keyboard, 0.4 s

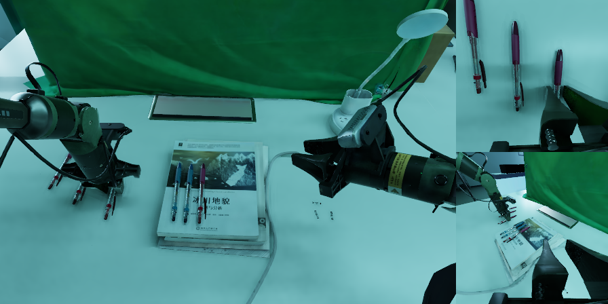R 148 348 328, -70 39 59, 65 1 76, 36. L -227 509 360, -1 99 14, 100 0 2, 24. Camera 518, 3 73 68, 100 -4 0

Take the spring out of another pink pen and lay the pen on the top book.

L> d1 x24
